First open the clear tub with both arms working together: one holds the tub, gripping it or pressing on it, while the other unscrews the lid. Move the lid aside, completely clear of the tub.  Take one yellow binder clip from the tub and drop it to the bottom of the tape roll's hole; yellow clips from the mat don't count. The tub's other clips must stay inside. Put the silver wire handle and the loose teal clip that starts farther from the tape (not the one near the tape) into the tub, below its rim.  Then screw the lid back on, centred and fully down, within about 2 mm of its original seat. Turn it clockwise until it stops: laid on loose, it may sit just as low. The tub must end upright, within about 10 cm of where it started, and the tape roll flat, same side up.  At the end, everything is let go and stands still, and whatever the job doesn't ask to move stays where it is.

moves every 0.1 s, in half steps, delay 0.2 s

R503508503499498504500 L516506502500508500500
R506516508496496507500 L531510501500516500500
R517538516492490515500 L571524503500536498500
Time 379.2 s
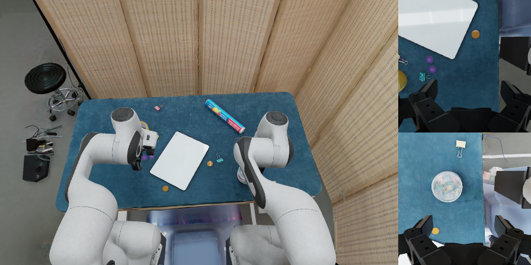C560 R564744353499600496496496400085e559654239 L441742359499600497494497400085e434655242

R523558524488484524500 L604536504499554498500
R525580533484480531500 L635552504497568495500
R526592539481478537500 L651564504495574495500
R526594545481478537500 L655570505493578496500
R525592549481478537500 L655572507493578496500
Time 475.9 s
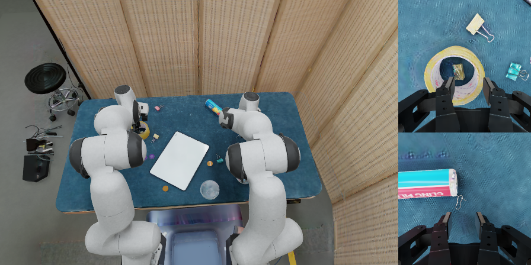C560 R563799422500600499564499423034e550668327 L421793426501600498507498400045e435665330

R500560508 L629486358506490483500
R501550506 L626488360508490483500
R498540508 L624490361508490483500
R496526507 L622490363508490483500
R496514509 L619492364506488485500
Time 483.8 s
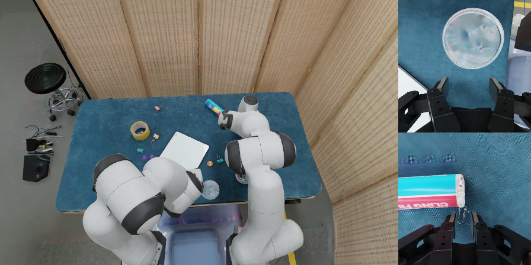C560 R563805427498600502565503424020e550673332 L500805344531595505517499401055e456651297

R506464475493502496490
R507478473493502494490
R507482473493502494490
R506482475493502494490
R504482476495502497490
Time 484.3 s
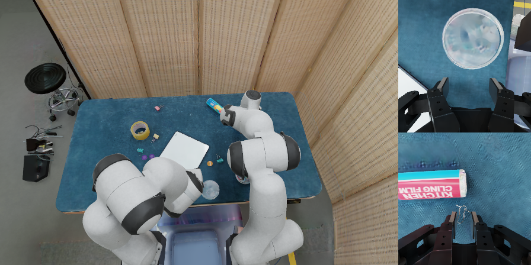C560 R564799427498600502565503424019e552670329 L500805344531595505517499401055e456651297

R500482482
R499486485
R500492490
R499498494
hold
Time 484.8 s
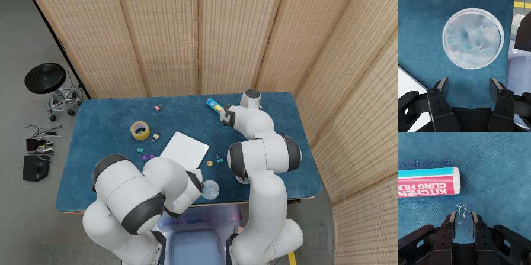C560 R564796425500600500565500424019e551668328 L500805344531595505517499401055e456651297

R500504502
R501504504
R501504504
R501502504
R501502504
R501502504
R501502504
R501502504
R501482496500504498490
R501460486500510498490
R501446443500528498490
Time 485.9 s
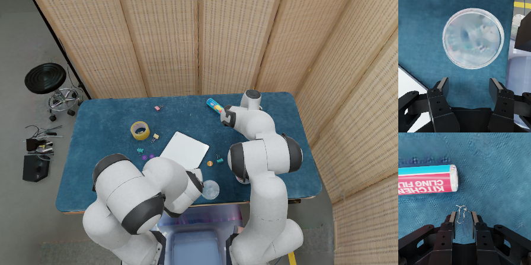C560 R564796424500600499564500423019e552667326 L500805344531595505517499401055e456651297

R500436399500544500490
R499448350500562502490
R497462318501572504490
R496476302503578505490
R495486297505580505490
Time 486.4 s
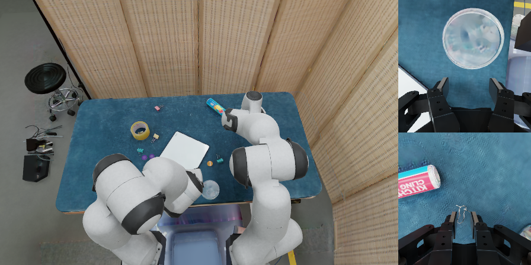C560 R566790414503600499544498410019e553661317 L500805344531595505517499401055e456651297

R495490301504578507490
R491490307504578507490
R490492335506558508490
R490496364506540508490
R493512410506522508490
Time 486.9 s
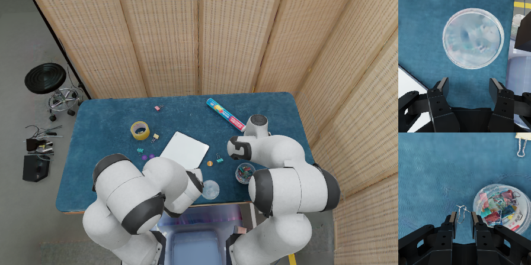C560 R567789380504600498495498400019e562650295 L500805344531595505517499401055e456651297

R497530446504512507490
R500546475503506503490
R502560492
R504556499
R505550503
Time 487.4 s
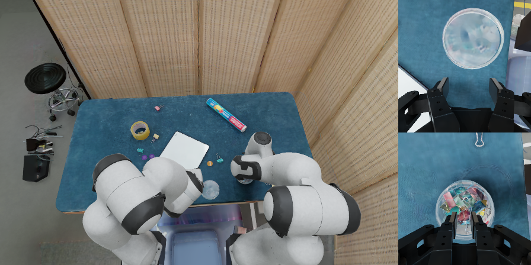C560 R566792365501600501482501402019e568648284 L500805344531595505517499401055e456651297

R505536505498498500514
R502522507498498500510
R500512508500498502510
R500506510
R500506510
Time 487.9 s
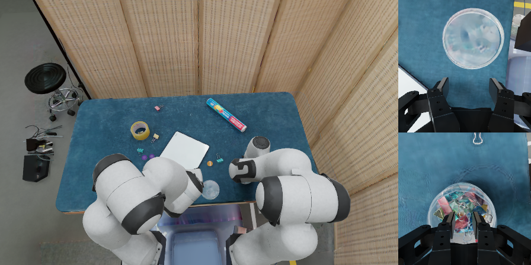C560 R566799364501600500481501402028e565649290 L500805344531595505517499401055e456651297

R500506508
R502506509
R502506507
R502506507
R501504504
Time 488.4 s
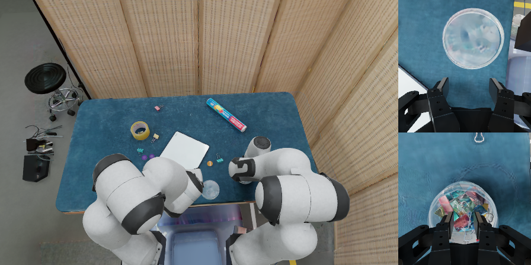C560 R566799365500600501481501402029e564649291 L500805344531595505517499401055e456651297

hold
R500490500
R500480498
R498448500
R497420497500502500500
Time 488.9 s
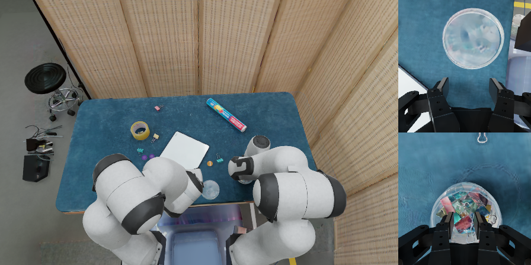C560 R567799366501600500482500402029e563649292 L500805344531595505517499401055e456651297

R468412513500520500500
R442414527501538502500
R406438549504560501519
R381466566502574500519
R366492577500584500518
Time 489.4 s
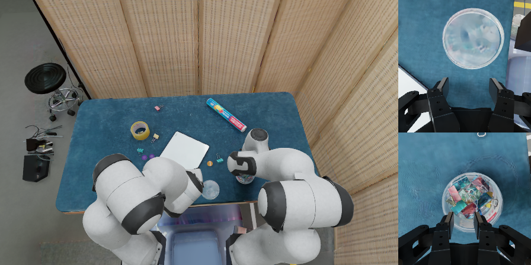C560 R562791370501600500472500404030e564648288 L500805344531595505517499401055e456651297

R364510585496588499506
R396546574495586497500
R425574562495582497500
R465584541495568497500
R491580529497554497500
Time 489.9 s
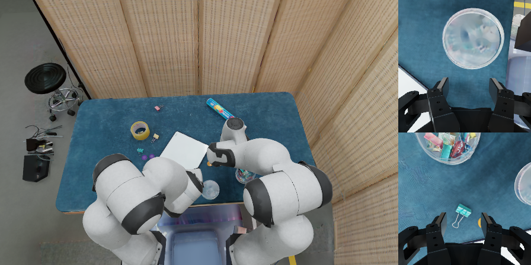C560 R536789383499600502429501429048e556650296 L500805344531595505517499401055e456651297

R504548517499536498500
R507518514500522498500
R504492509502512500500
R500480508503508503500
R501478504503508503500
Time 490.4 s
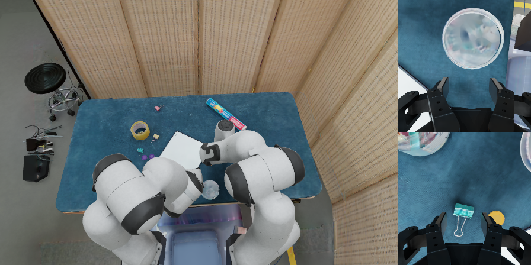C560 R533803387502600499414501449048e546657309 L500805344531595505517499401055e456651297

R501478502501508502500
R502480500501506502500
R502482499
R503486495
R504490491
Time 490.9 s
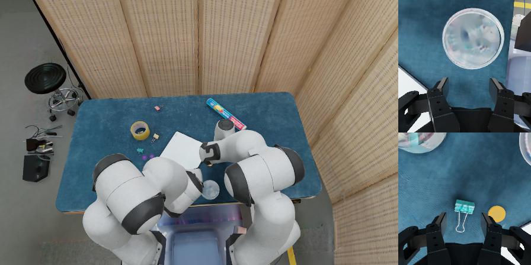C560 R533802388501600500412501452048e546657309 L500805344531595505517499401055e456651297

R503496488
R503502488
R502504490
R501504494
hold
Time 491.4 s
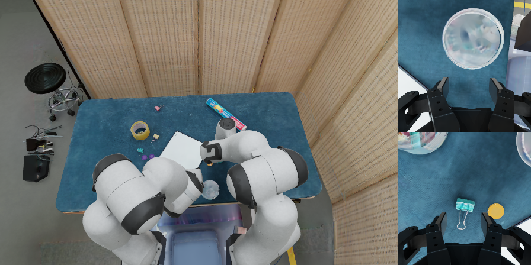C560 R533800388500600500412500453048e548656308 L500805344531595505517499401055e456651297

hold
hold
hold
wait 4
R501510502500508498500
R501520502500516500500
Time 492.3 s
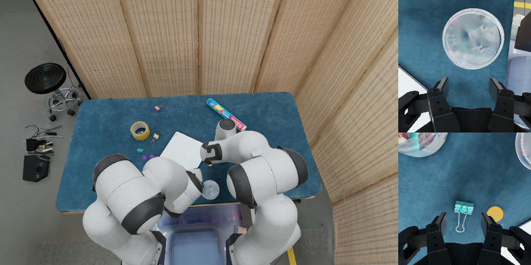C560 R533801387500600500412500452048e548656308 L500805344531595505517499401055e456651297

R502538500500524500500
R502556500500530500500
R502564500500524500500
R500568502500516500500
R499558504500510500500
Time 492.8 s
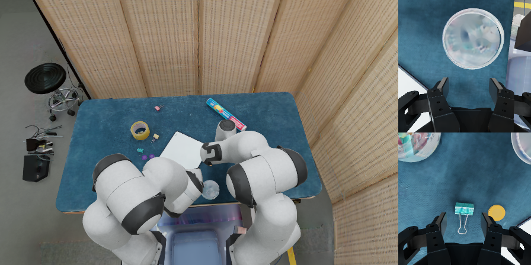C560 R534803387500600500408500462048e547656309 L500805344531595505517499401055e456651297

R497546505500506500500
R496532507500506500460
R496524509500504502460
R496518509500504502460
R496518509500504502468
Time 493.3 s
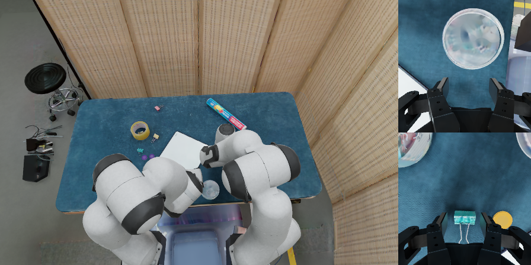C560 R534809386501600500406501466039e545659313 L500805344531595505517499401055e456651297

R496518509500504502471
R496518509500504502471
R496518509500502500471
R498518510
R498518508
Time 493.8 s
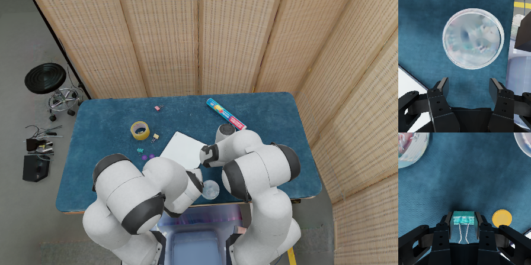C560 R534809386500600500405500468029e545659313 L500805344531595505517499401055e456651297

R499518506
R499518504
R499518504
R499518504
R500518502
R500518502
R500514502
R500508502
R500480502
R500452502
R500430502
R502412499
R502420492
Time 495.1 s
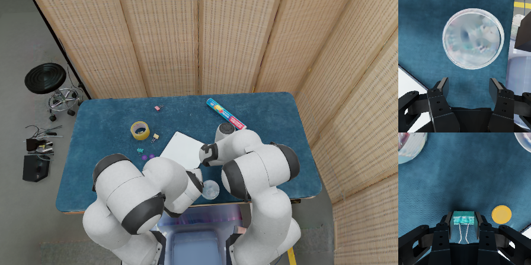C560 R533808388500600501405500468029e545659313 L500805344531595505517499401055e456651297

R503436486
R504456483
R507472479
R510480478
R507482479
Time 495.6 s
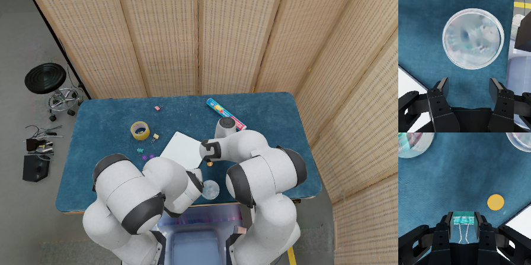C560 R533800390499600501405500467029e547656308 L500805344531595505517499401055e456651297

R504484483
R501486488
R499492494
hold
hold
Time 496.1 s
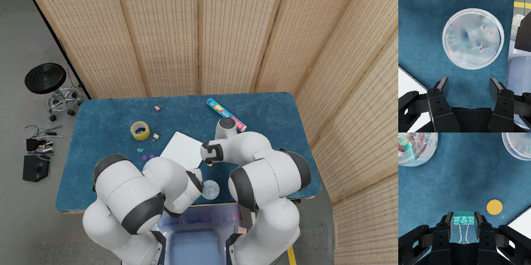C560 R534797387501600500405501467029e549654305 L500805344531595505517499401055e456651297

R501504504
R501506506
R501504506
R501504506
R501504506
R501504506
R501504506
R501504506
R508482500498494500490
R518458494498488500490
R550442471500466500490
R581428447500444502490
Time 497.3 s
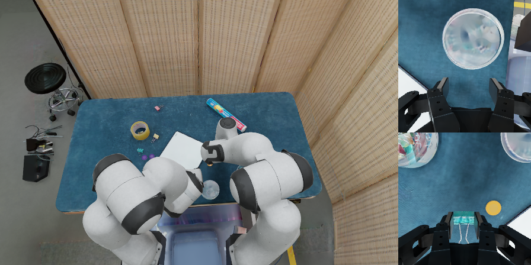C560 R534796386501600500406501466029e550653303 L500805344531595505517499401055e456651297

R614438419501420506490
R635452391500404508490
R636470381500408508490
R624482380500416508490
R583498405502444509490
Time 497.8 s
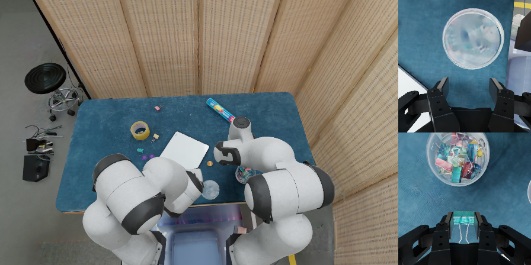C560 R553789380504600499427502432029e559650294 L500805344531595505517499401055e456651297

R549512432504466507490
R516534461505482505490
R497554477505488505490
R491558487503492503490
R494562492501494502490
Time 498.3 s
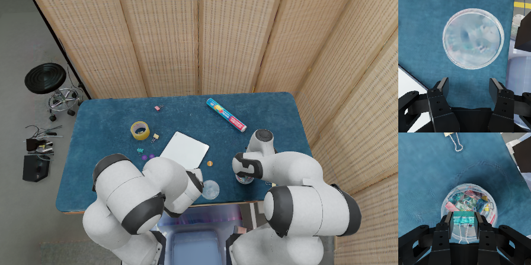C560 R568791366502600499448500415029e568648284 L500805344531595505517499401055e456651297

R495548497500496502514
R496534499501496502508
R496516501501496502508
R495502503
R495470503
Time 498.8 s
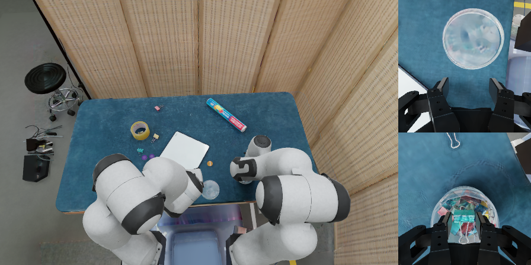C560 R568799364502600499450500414036e565649290 L500805344531595505517499401055e456651297

R495444505
R477424494502490509500
R457410483501484513500
R412430456503464523518
R372454434502444533518
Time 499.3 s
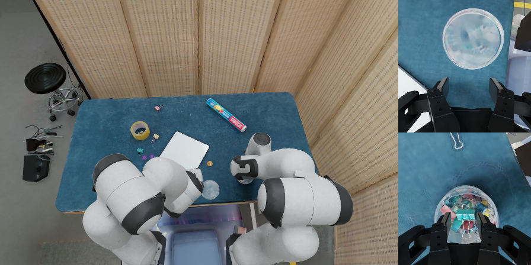C560 R568795365502600498452499412037e566648287 L500805344531595505517499401055e456651297

R343486417505430540517
R333510406504426544506
R369548421506428543500
R407576443509434541500
R447596465510444533500 L503504497
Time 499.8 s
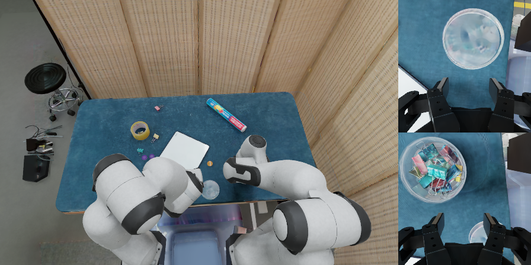C560 R546790356485599495486493401055e572648277 L500805344531595505517499401055e456651297

R476610480513452524500e334516627 L503506495500498498500
R491600494510466509500e301520608 L509516490501496496500
R495586505511474498500e288526585 L513524489503496495500
R495570511508482494500e310528563 L514528493
R497554514506486491500 L513534497500500500500
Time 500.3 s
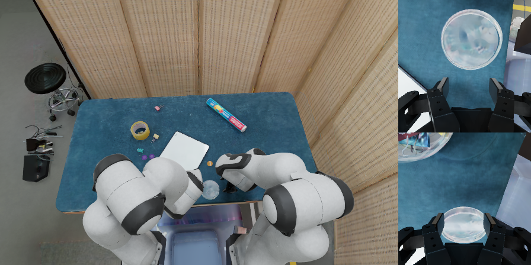C560 R534802348463593493514498401055e565649289 L500805343533594506520500402055e457651297

R501536513502492490500 L509532504
R501524506503496497500 L504530507
R498512501 L502524507
R495508497 L501518506
R495506497 L499514504
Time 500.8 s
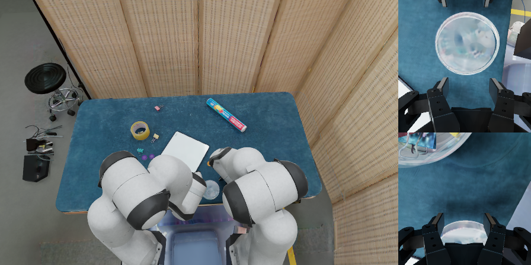C560 R534810349468594492520499402055e543652296 L503808341535593507521500402055e459653300

R495506497 L497512503
R495506497 L497512503
R495506497 L497512503
R499506496 L497510503
R503506497 L500506502
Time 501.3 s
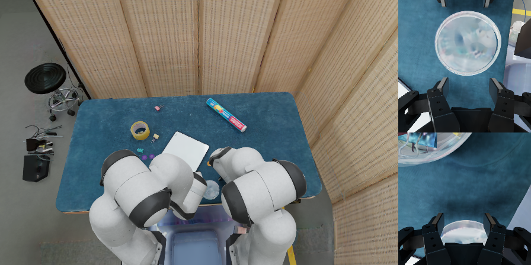C560 R533810350467594493520500402055e543652297 L503809342534594507520500402055e460653301

R505504497
R504504499
hold
hold
hold
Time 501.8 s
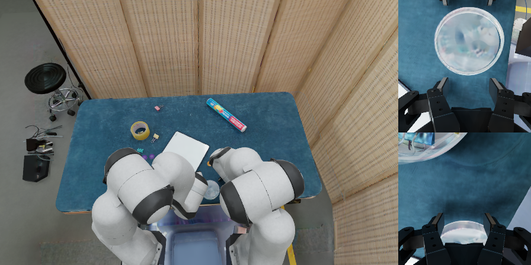C560 R533810349467594493521500402055e542653297 L503810342533594506520500402055e461654303

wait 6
R497500497 L502498500
R495500497 L506498501
R489500495 L512500503
R483502494 L518500502
R479502493 L524502504
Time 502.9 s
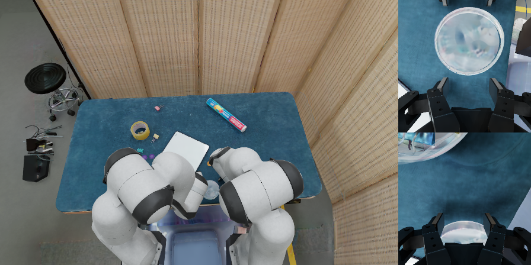C560 R533810349467594493520500402055e541653297 L503810342533594506520500402055e461654303

R479502493 L526506502
R481502493 L524508502
R483502494 L522512501
R487502495 L516514500
R491502496 L511516498
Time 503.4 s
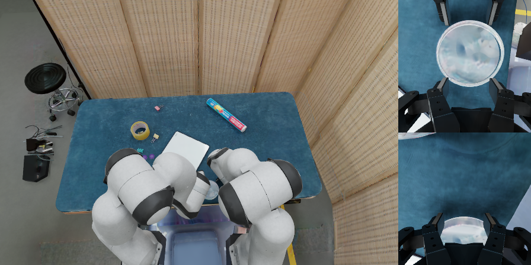C560 R530811348465594493520500402055e541653297 L506809343535594508519501402055e462654302

R491496496 L511512498
R491492496 L511508498
R494476499 L513492499
R496462499 L514478501
R504426501 L521444505
R508394502 L522410510
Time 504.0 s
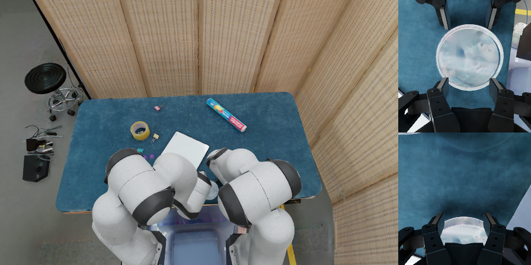C560 R530811348467594493521500402055e542653296 L507808343534594508519501402055e461654301

R510368500502506511500e776472371 L522382510
R513346499506506518500e768484334 L518366502
R534358512509510521500e725496334 L529388501498500501500
R554376523513512522500e673506346 L536418505497502505500
R551410520512510519500 L526458504496502507500
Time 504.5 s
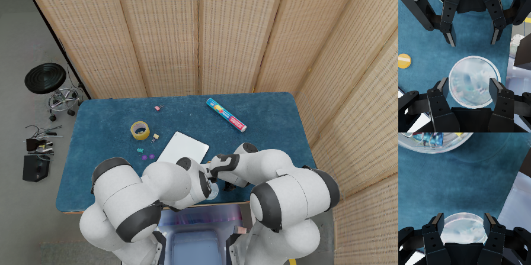C560 R534800350473595486523493403055e562649290 L517793348534594507520501402055e455650292

R554450515508508516500 L536490511495502511500
R555482511503504511500 L553506519495504513500
R555498511502500509500 L562512523493504513500
R567498520502500509500 L575516530493504513500
R577498529501502506500 L582520536490504514500
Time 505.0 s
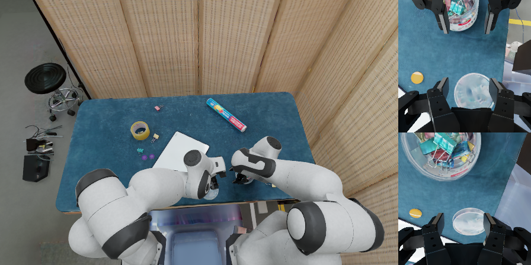C560 R546787355462592493516499401055e581649274 L525782351532594508517503402055e450648285

R573500530501502506500 L574522534491502512500
R578502533499502506500 L577522537491502512500
R580504534499502506500 L579522540492502515500
R573506532499502506500 L571522538492502515500
R566508532 L569522537493502513500
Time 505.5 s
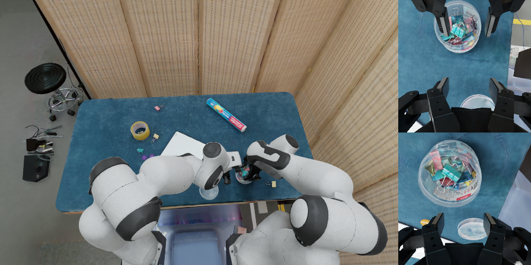C560 R560786359456590495513501401055e582650276 L540781356527596506514502401055e455651294

R557510528498500501500 L562524532495502513500
R550510524496500501500e439496572 L553524529495502513500
R543512519e433498572 L543524525495502511500
R532512512 L526522519497500512500
R527518507495498495500 L517526516498500510500
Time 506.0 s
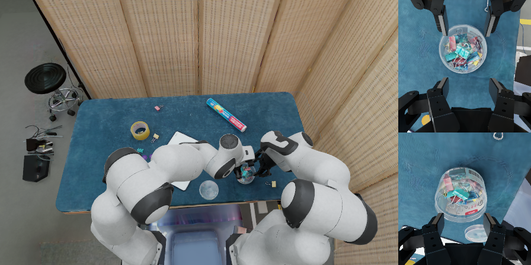C560 R572786364451587497510502401055e578649284 L553781361524597503511500401055e461655303

R521518505 L511530513500498510500
R520518503 L509530513500498510500
R520518503 L507530512500498510500
R518516502 L505528512500498508500
R516518500 L505530512500498508500
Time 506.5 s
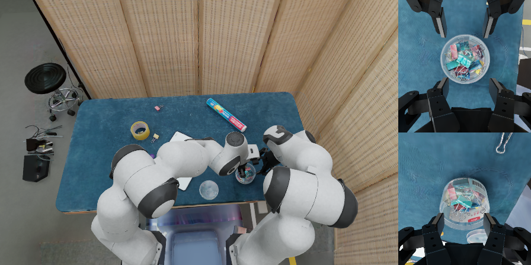C560 R576788366451587496510501401055e569650293 L557783363523597502510500401055e464657307

R516518500 L503532511500498508500
R515516499 L502530511500498508500
R513512497 L500526508500498508500
R509508498 L498522508500498508500
R505504497 L496518507500498508500
